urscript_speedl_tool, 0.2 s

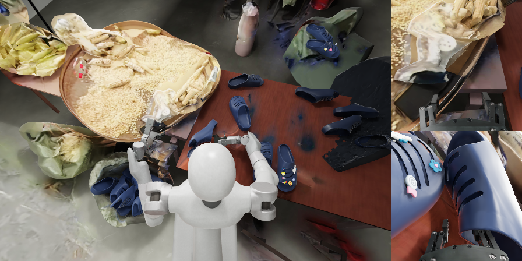R 77 1357 630, -91 39 15, -11 -57 82, 37. L -260 1187 624, 24 58 78, 95 0 -30, 70. Camera 1390, -1 88 47, 100 2 0

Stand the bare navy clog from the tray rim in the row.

speedl(in_tool([0.003, -0.001, 0.005, 0.00, 0.00, 0.00]), a=5) # right
rq_move(255) # right
speedl(in_tool([0.000, 0.000, 0.000, 0.00, 0.00, 0.00]), a=5) # left
rq_move(0) # left
